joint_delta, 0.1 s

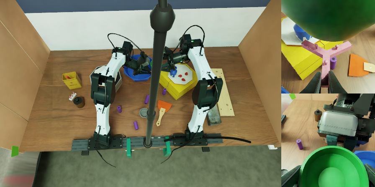R joints 6 110 108 -80 -67 -81, 364 -64 296, -4 90 -43, 100 4 0, 66. L joints -19 119 106 -62 62 75, 373 -24 214, -15 -87 -48, -98 17 0, 8. Camera -189 46 992, 47 -1 -88, -4 -100 0

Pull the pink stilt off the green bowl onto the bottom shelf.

R500497495502508505482 L500496511487507503492
